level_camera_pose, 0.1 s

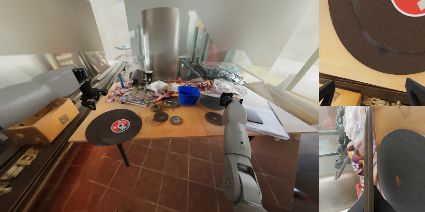R 509 435 709, 30 36 88, -11 93 -34, 6. L -422 374 549, -3 99 17, 17 17 -97, 90. Base. Camera 532, -1 58 81, 100 1 0
R627609427530536588489593466006 L395593387497599517517517403090 B500500500

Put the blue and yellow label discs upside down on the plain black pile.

R626610428530536589489593466000 L395593387497599517517517403089
